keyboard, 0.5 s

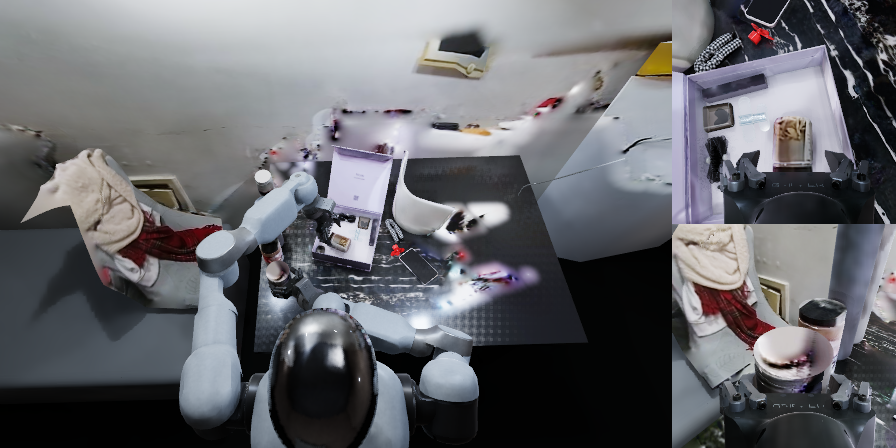R -221 1209 532, -61 50 61, 72 2 70, 80. L -22 1225 698, 36 93 -2, -39 13 -91, 79. Camera 1309, -1 85 52, 100 2 0

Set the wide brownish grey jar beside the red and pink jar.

R> a33 f17 w6 l1 x41 L> d1 x1
